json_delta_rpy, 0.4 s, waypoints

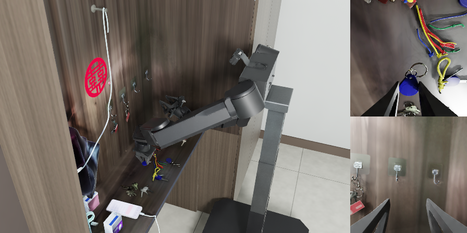R 489 -99 294, 90 -19 39, -24 -97 7, 53. L 490 155 58, 0 -1 -100, -100 3 0, 29. Camera -212 1463 1355, 31 -76 -56, -93 -38 0

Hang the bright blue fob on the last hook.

{"right": {"position": {"x": -19.3, "y": 32.1, "z": 0.7}, "rotation": {"roll": -9.3, "pitch": -11.7, "yaw": 6.6}, "grip": 0.52}, "left": {"position": {"x": -15.3, "y": -19.8, "z": 109.9}, "rotation": {"roll": -9.2, "pitch": -6.1, "yaw": -13.0}, "grip": 0.00}}
